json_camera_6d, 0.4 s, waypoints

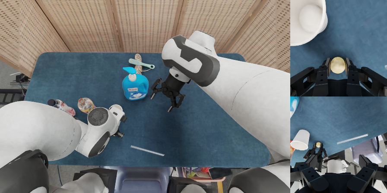R 70 33 705, -41 75 52, 77 59 -23, 85. L -163 191 843, 0 37 93, 85 49 -19, 29. Camera 881, 1 -37 -93
{"right": {"position": [0.070, 0.033, 0.705], "rotation": [0.482, -0.310, 0.819, 0.773, 0.590, -0.232], "gripper": 0.085}, "left": {"position": [-0.163, 0.191, 0.843], "rotation": [0.526, -0.788, 0.320, 0.850, 0.489, -0.194], "gripper": 0.029}}

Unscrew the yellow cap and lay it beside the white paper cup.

{"right": {"position": [0.074, 0.030, 0.710], "rotation": [0.465, -0.314, 0.828, 0.790, 0.569, -0.228], "gripper": 0.085}, "left": {"position": [-0.157, 0.188, 0.846], "rotation": [0.512, -0.795, 0.325, 0.859, 0.476, -0.188], "gripper": 0.000}}
